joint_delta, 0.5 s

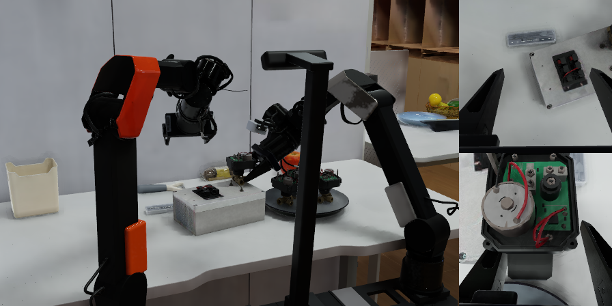R joints 20 121 -84 22 52 -53, 364 -55 95, 2 85 -52, 100 -2 1, 62. L joints -53 90 -82 38 33 -29, 281 117 219, 76 -13 -64, -16 -99 0, 82. Camera -902 494 528, 89 -36 -26, -38 -93 0

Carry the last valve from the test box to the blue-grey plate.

R512509507477496511487 L500500500500500500501
